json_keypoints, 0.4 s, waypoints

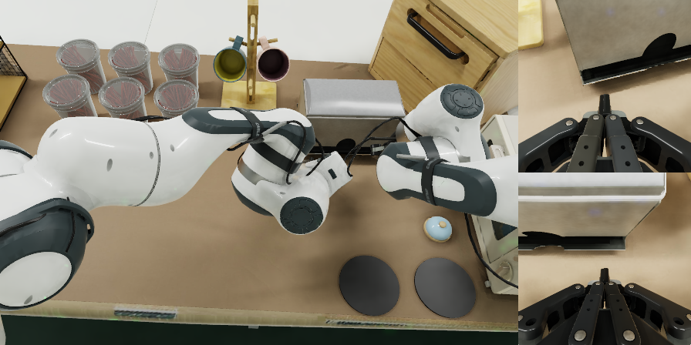R 547 -320 70, 30 1 -95, 4 -100 0, 0. L 529 -131 66, 74 -17 -65, -23 -97 -1, 0. Camera 2 6 857, 53 -1 -85, 3 -100 4
{"right": {"points": [510.3, -321.5, 183.9, 546.1, -309.6, 69.6, 546.9, -330.0, 69.5]}, "left": {"points": [439.8, -110.8, 144.0, 526.5, -140.9, 66.0, 531.2, -121.3, 66.2]}}

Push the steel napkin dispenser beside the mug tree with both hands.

{"right": {"points": [510.5, -321.6, 183.7, 546.3, -309.8, 69.4, 547.2, -329.8, 69.3]}, "left": {"points": [444.5, -114.9, 142.0, 534.8, -144.6, 68.1, 539.1, -125.1, 68.2]}}
